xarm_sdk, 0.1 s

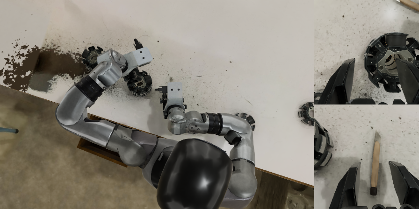R 207 131 34, 59 37 -72, 49 -87 -5, 36. L 207 263 87, 26 -26 -93, -69 -72 0, 50. Camera 19 85 818, 16 9 -98, 45 -89 -1
right.set_servo_cartesian([207.0, 130.8, 34.3, -176.1, -44.1, 26.8])
right.set_gripper_position(371)
left.set_servo_cartesian([207.3, 262.7, 87.0, 179.7, -21.6, -43.8])
left.set_gripper_position(517)

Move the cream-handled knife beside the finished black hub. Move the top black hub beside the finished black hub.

right.set_servo_cartesian([206.6, 131.2, 28.1, -176.1, -44.4, 26.8])
right.set_gripper_position(364)
left.set_servo_cartesian([205.2, 262.7, 77.9, 179.1, -21.5, -43.5])
left.set_gripper_position(506)
